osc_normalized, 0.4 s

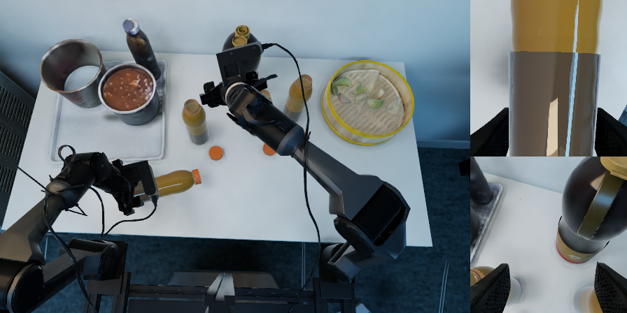R 381 -10 257, 65 19 -73, 29 -96 1, 68. L 160 231 75, -2 -16 -99, -94 -35 7, 60. Camera -8 -26 895, 32 -1 -95, 1 -100 1

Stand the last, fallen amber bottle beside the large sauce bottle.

[0.000, 0.000, 0.000, 0.000, 0.000, 0.000, -0.36, -0.173, -0.124, -0.129, -0.059, -0.076, 0.146, 0.61]
